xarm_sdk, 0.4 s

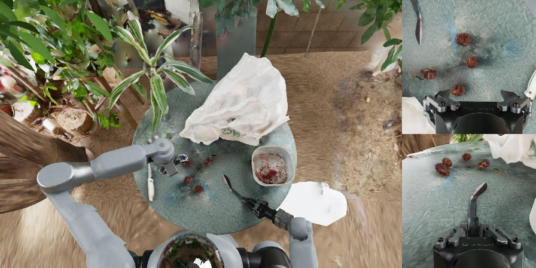R 263 -252 10, 52 65 -56, 78 -62 0, 25. L 409 94 144, 6 -13 -99, -44 89 -15, 101. Camera 61 -25 1313, 41 0 -91, -2 -100 -1
right.set_servo_cartesian([262.6, -252.5, 10.1, -179.9, -56.0, 51.2])
right.set_gripper_position(212)
left.set_servo_cartesian([409.1, 94.3, 144.4, -171.6, -0.2, -153.6])
left.set_gripper_position(843)

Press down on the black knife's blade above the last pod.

right.set_servo_cartesian([257.1, -257.2, 37.0, -180.0, -58.3, 51.2])
right.set_gripper_position(436)
left.set_servo_cartesian([399.1, 121.6, 155.5, -171.7, 0.1, -153.7])
left.set_gripper_position(850)
